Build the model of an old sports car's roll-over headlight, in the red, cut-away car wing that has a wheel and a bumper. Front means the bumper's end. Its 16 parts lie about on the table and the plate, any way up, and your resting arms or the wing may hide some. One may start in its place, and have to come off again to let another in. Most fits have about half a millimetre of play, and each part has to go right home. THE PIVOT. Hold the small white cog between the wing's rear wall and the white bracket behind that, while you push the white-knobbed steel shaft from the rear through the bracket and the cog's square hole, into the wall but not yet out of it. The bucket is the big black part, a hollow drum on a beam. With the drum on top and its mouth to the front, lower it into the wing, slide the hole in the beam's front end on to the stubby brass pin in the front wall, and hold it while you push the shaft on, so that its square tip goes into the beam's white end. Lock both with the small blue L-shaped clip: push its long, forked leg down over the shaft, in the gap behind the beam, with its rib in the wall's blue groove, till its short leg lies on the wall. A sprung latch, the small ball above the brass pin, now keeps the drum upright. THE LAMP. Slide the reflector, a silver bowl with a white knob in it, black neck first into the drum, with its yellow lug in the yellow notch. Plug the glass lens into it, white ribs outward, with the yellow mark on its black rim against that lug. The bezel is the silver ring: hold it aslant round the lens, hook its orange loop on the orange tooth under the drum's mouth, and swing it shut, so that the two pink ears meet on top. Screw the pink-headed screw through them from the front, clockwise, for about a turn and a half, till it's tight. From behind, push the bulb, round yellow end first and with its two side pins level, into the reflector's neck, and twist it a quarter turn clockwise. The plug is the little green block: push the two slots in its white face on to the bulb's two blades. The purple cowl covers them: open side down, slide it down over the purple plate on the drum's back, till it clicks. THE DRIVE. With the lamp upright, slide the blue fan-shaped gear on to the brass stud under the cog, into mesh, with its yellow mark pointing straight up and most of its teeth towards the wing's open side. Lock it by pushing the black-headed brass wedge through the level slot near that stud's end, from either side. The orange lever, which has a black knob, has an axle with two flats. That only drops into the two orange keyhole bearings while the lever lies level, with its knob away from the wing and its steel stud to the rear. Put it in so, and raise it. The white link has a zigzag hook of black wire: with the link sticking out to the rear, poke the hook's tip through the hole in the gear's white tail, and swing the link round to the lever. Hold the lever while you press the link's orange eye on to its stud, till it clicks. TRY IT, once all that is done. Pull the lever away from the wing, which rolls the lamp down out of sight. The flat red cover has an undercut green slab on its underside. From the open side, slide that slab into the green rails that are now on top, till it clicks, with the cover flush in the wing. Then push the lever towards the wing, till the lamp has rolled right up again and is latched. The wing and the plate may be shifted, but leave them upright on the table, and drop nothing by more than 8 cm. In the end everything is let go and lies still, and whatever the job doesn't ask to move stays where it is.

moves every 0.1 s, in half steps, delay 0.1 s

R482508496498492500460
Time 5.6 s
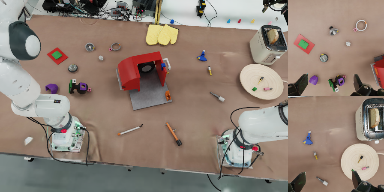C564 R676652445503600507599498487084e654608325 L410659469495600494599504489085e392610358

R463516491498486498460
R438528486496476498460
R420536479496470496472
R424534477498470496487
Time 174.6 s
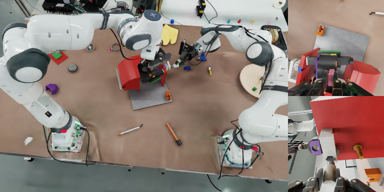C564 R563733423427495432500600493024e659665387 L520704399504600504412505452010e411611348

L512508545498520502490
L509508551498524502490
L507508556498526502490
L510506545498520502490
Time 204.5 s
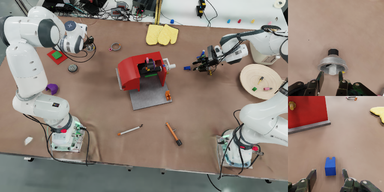C564 R603768446422562507510502599050e675637368 L406762490501592538581477554029e397625385

R478518500 L501524514
R480518502 L499522516
R482514504 L499516514
R482514506504498500500 L499516514
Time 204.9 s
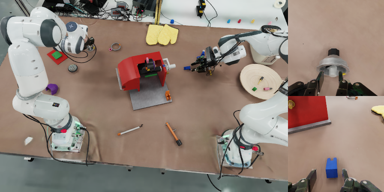C564 R601770445422562507510503599050e676639369 L406766491501593537581477554029e398627387

R481514508 L501516514
R485512507506496499500 L501510512
R488510505506496499500 L501506512
R492506505506496499500 L501502510
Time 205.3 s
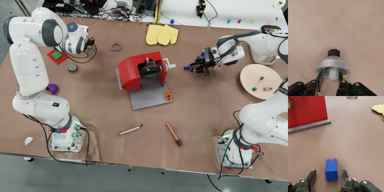C564 R599771446421561507511503599050e676640370 L406768492501593537581478554029e398629389

R494504505506496499500 L501500508
R494504505506496497500 L501498508
R494504505506496497500 L501498506
R494504505506496497500 L500500504
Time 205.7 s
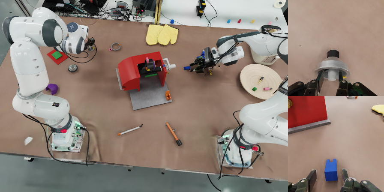C564 R599771446421561507511503599050e676640370 L406768492501593538581477554029e398629389

R494504503506496499500
R494502503506496499500
R496504502504496500500
R498504502
